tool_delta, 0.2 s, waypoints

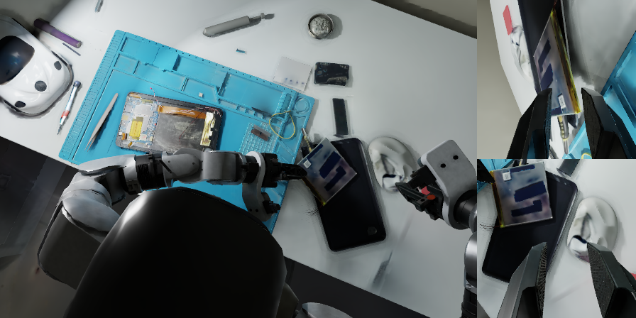R 271 566 56, -27 87 42, 85 1 53, 31. L 112 683 77, 85 52 -1, -52 85 3, 22. Camera 709, 0 99 16, 100 0 0

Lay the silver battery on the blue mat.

R500500500500500500501 L499501505500500500501
